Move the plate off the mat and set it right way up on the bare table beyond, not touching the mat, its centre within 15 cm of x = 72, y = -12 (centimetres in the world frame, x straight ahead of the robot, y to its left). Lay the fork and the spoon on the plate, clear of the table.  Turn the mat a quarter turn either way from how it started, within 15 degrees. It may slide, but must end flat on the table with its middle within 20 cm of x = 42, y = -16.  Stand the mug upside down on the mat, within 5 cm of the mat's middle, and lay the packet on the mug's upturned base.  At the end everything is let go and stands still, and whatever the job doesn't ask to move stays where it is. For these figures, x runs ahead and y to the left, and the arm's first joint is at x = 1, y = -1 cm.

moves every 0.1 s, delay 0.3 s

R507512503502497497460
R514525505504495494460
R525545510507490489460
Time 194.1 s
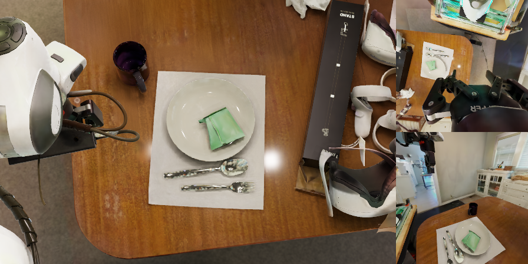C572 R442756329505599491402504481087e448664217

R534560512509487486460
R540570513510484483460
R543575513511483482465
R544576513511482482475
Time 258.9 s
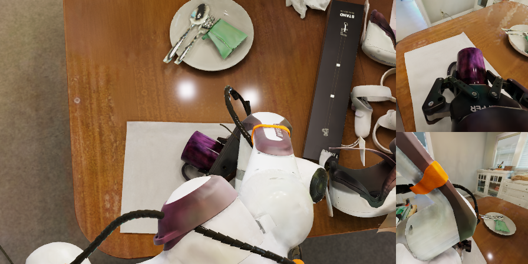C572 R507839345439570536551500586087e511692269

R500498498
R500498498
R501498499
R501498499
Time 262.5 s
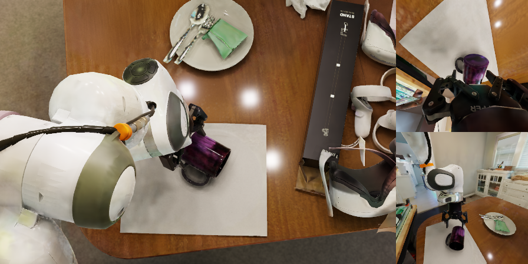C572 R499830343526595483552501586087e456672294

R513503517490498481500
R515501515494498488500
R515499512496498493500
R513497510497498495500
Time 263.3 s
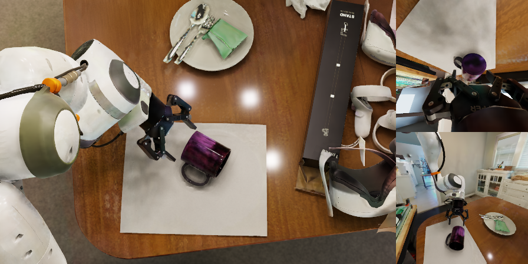C572 R495830347558573464553500585087e435684307

R502501502
hold
hold
hold
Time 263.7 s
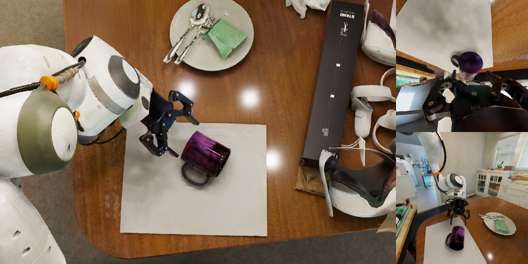C572 R497829349560571464552499585087e435685308

hold
R498499499
R498500499
R498500499
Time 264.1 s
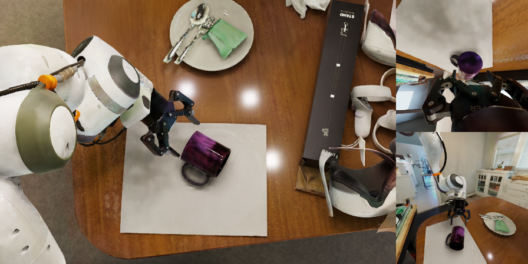C572 R497830350561570464551500586087e434686308

R498500499
R498500499
R498500499
R498499499
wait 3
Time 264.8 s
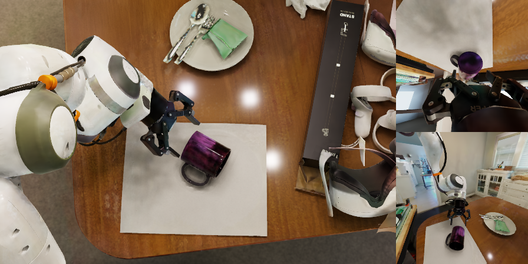C572 R497830349561570464551500586087e434686308

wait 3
R499501498
R499501498
hold
R504507497
R509513496500501500500
R514520494
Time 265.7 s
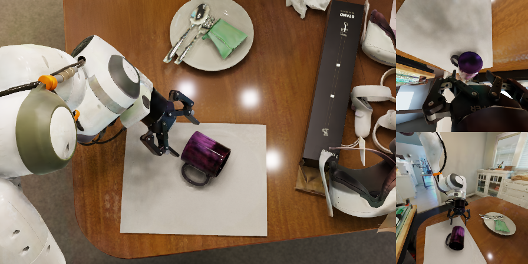C572 R497829349561571464551500586087e434686308

R519525493
R520528494
R519527496
R516523499
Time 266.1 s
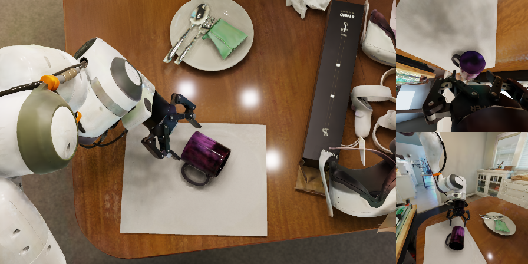C572 R498830348560570463552501585087e434686308

R514519500
R512515502
R511513503e493514509
R510511504e493513508
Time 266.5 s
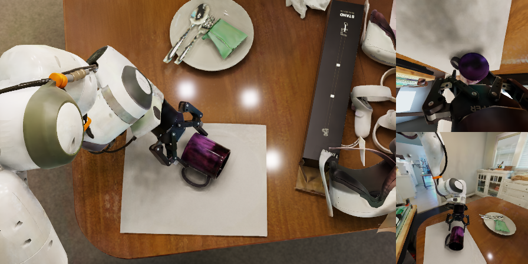C572 R501836345559571461553502585087e436689311

R509509505
R506508505
R505507505
R504506505
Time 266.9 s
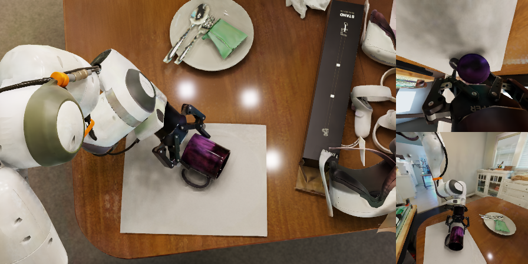C572 R503838344559571461553502585087e436691312

R503505504
R502503503500500499460
R502501503500500499460
R501500503500500500460
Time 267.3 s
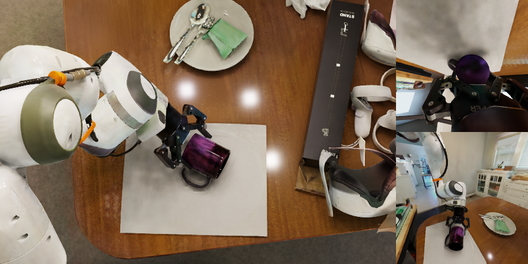C572 R504839344560571463552501585087e434692313

R501499502500500500460
R501499502500500500460
R501499501500500500460
hold
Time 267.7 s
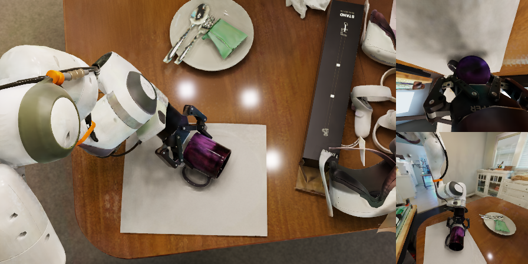C572 R504840345560571463552500585082e434693314

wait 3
R501490499
R501480499
R500473499
R499467499
R497470496
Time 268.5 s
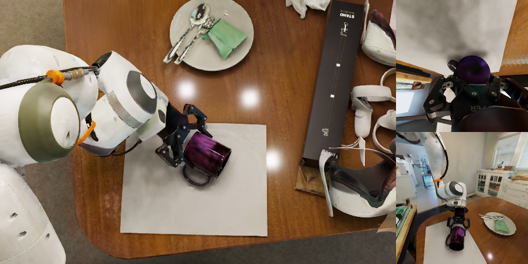C572 R505840345560571463552500586082e434693314

R496476493
R495482490
R495486489
R496487489
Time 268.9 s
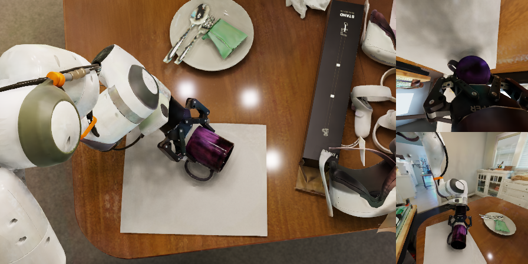C572 R506835348560572464552499585082e435691312

R496487490
R497488493
R498491496
R499494498
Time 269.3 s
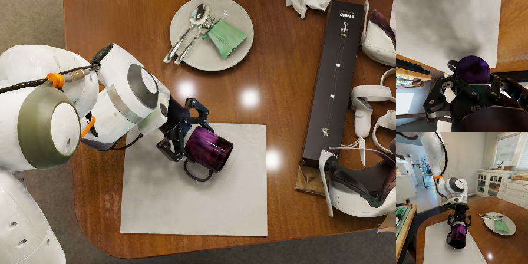C572 R505834346560571464552500585082e435689311

R501498499
hold
R501502501
R501502501
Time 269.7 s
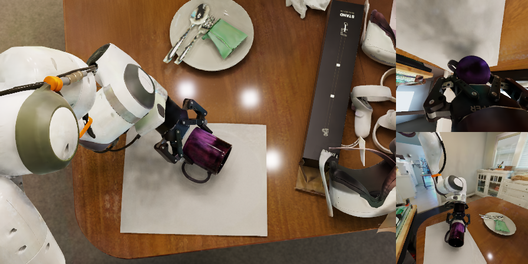C572 R504831345560571463552501586082e435687309

R501502502
R501502502
R501502502
R501502502
R501502502
R501502502
R501502502
R501502502
R501502502
R500502502
R500502502
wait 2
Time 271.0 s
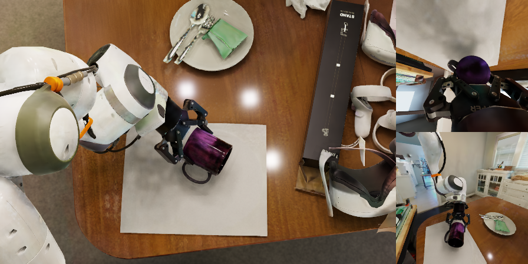C572 R505831345560571463552500585082e435686309

hold
hold
hold
R498499498504500506490
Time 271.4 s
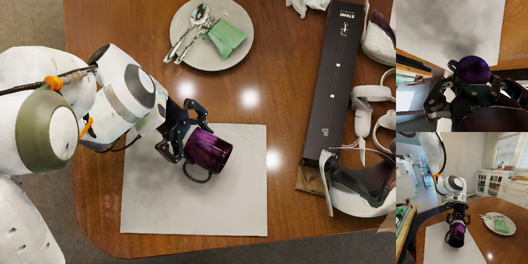C572 R505831345561570463552500585082e435687309

R497498496507500512490
R495495492513500522490
R494491486517501531490
R492486482520501538490
R488482481523501541490
R485480482525500541490
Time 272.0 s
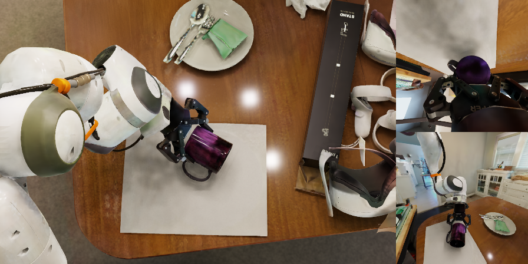C572 R505833346557576467551499586082e437686308

R484480485523499536490
R487481489520498527490
R490484491518498523490
R492487493515498518490
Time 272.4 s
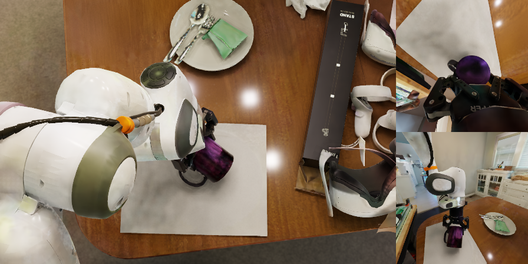C572 R504833342523596482554503584082e456675298

R494490491516499520490
R496491492513499516490
R496493489516499521490
R494494488518499527490
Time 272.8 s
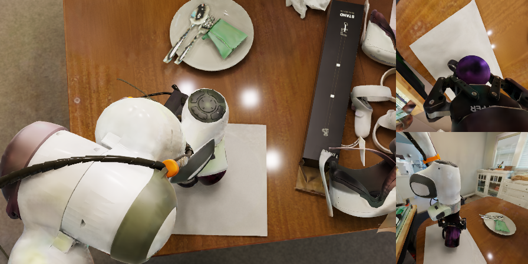C572 R501830340492600502553503585082e470670285

R493495490521500532490
R497497494523500534490
R500499498522501530490
R499502502519502526490
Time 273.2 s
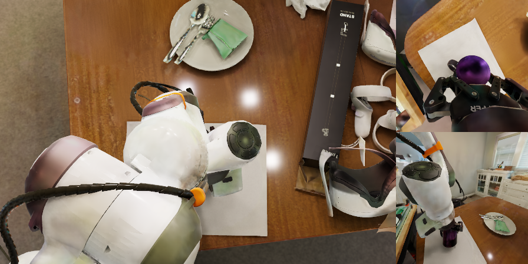C572 R498829336469594515551503586082e478671279

R498510506513502517490
R498517508508502510490
R497518509505502505490
R497516508503502504490
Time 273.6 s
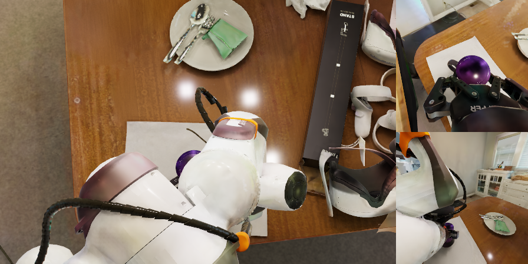C572 R498828332444576531550502586082e491675273

R499511507502502502490
R501508505e504507507
R501506503
R501506502
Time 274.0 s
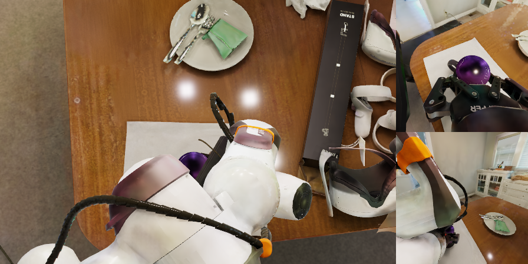C572 R497833333439571534550501587082e498680274

R501506502
R501506501
R501506501501502500514
R501506500501501500506
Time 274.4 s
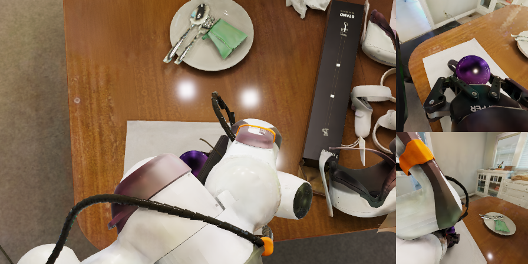C572 R497833334439571535550501587082e498681274

R500506500501501500506
R500506500500501500505
R500504499
R501502499
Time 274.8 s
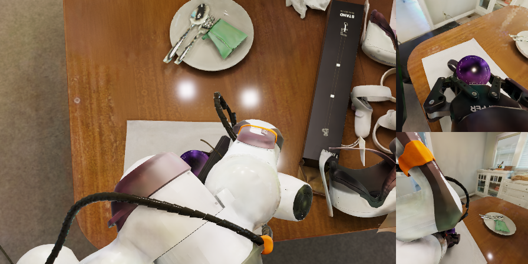C572 R497834335439570536551500586085e498681275

hold
hold
hold
hold
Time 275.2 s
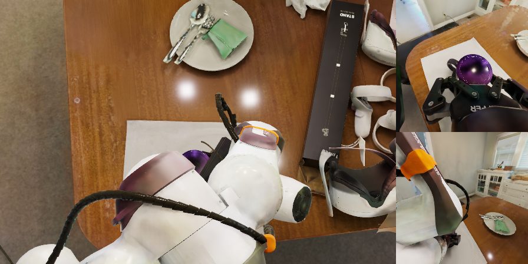C572 R497835335438570537551500586087e499682275

hold
hold
R499498499
R499498499
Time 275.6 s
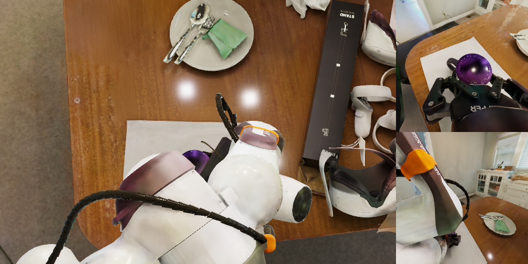C572 R497835335439570537552500586087e499682275

R499498499
R499498499
R499498499
R499498499
R499498499
R499498499
R498499499
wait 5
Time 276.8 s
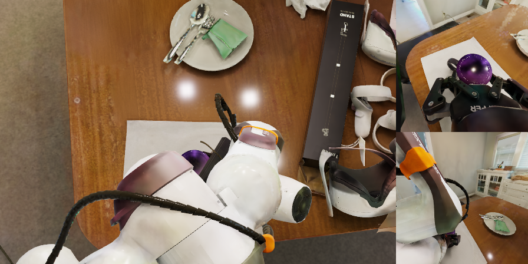C572 R497835334439570537552500586087e499682275

R506493498
R512486494
R522475488
R529466481
R529455478498499499500
R527448478497498496500
R516450490496492492500
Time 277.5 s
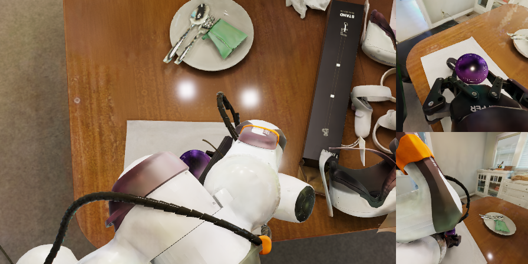C572 R501832334441572537552500585087e497679274

R505455500495485488500
R496469514496475486500
R491481526498467485500
R491492534499461485500
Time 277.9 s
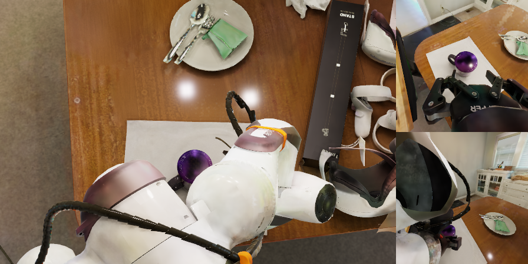C572 R510819331445576534550497586087e489672270

R497500540500459484500
R502504543501458484500
R505507545501457485500
R507510546502457485500
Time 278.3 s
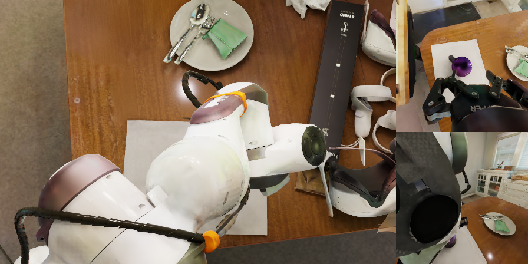C572 R506812339450585516519493598087e479668272

R509512548502456486500
R510514549503455487500
R511515550504454488500
R514517552505454490500
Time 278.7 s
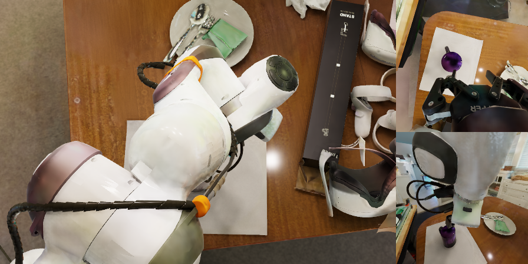C572 R504810352464593498475493597087e478670278

R516520553506454491500e514529536
R519523554507454494500e517533536
R522527555507453496500
R526531555507452497500
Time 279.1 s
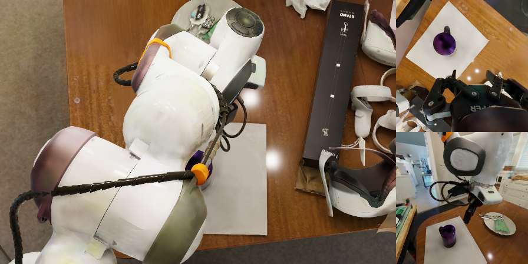C572 R504811366481598490435495576087e478674286

R529533556508452499500
R529535557508452500500
R528536558509453500500
R527536559509453501500
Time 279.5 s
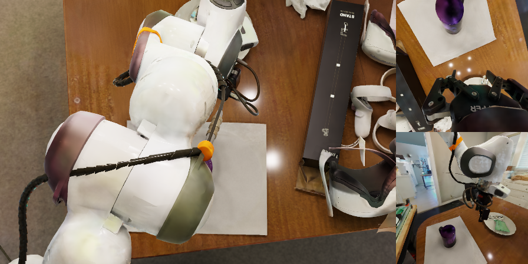C572 R505814380490599492410494544087e480679293

R526536560509453501500
R527536560509453501500
R528537559509453501500
R529537554508455501500
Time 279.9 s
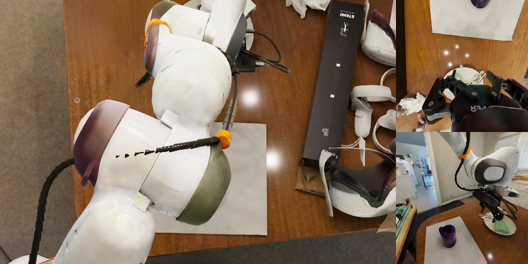C572 R509819396493600498400493497087e486690300

R529536550507457501500
R527533540505465501500
R525530532503472501500
R522526518501482500500
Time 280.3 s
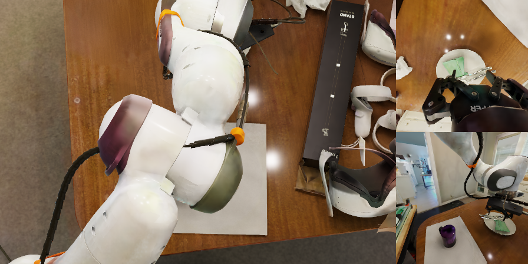C572 R512825414493600507412497452087e492704307

R519522508499489499500
R517519501498493499500
R515516497497495499500
R514515495497496499500
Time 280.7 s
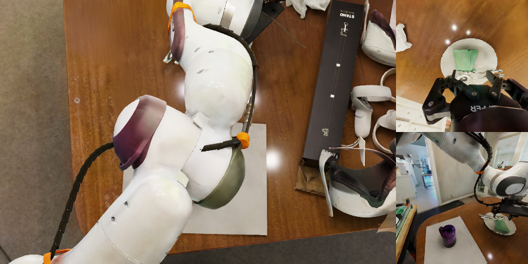C572 R515830425489599511431501427087e494718311

R513515494497497499500
R512513496498498499500
R510508499
R508502501
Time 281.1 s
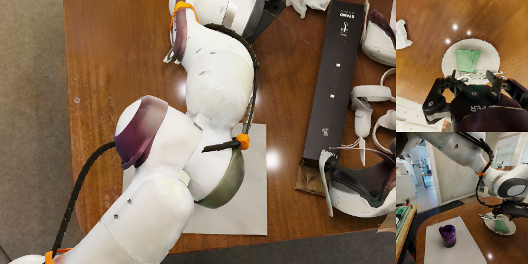C572 R516831426489599511434501425087e495720312

R504498502
R501496502
R499496501
R498498500
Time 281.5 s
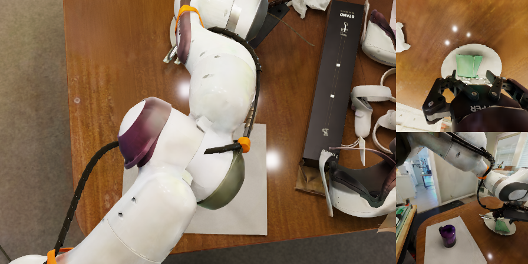C572 R519835425489599509435499424087e495724313

R498499499
R499500498
R500500498
R500500498
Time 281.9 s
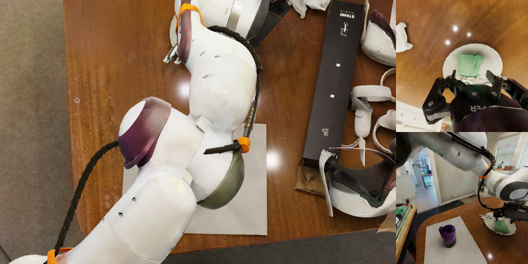C572 R519834426489599509435500424087e495725313

R500500498
R500500498
R500500498
R500500498
R500500498
R500500498
R500500498
R500499498
R501499498
R501499498
R501498499
R501498499
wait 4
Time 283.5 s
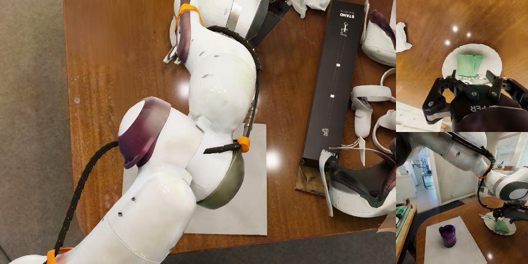C572 R519834425489599509435500424087e495724313

hold
hold
hold
R500509502502501502500
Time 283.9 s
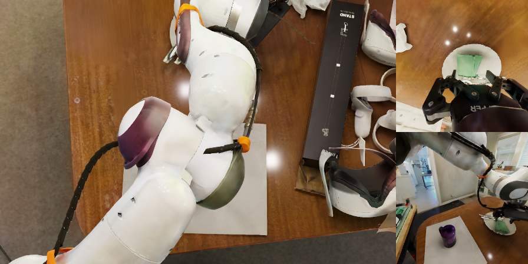C572 R519834425489599508435500424087e495724313

R500518503503501503500
R499525505503501503500
R498529507503501503500
R497529510503500502500
R498523511503500502500
R500519513503500501500
R501516514503500500500
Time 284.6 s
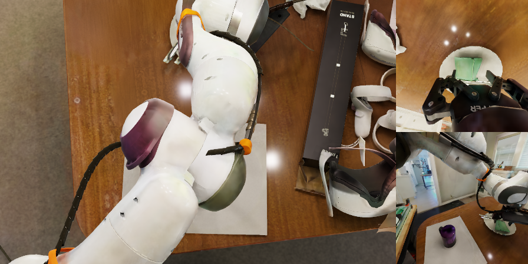C572 R519839423488599508434498425087e496726313

R501515515503499500500
R500516515503499500500
R501514515503499500500
R501514514503499500500
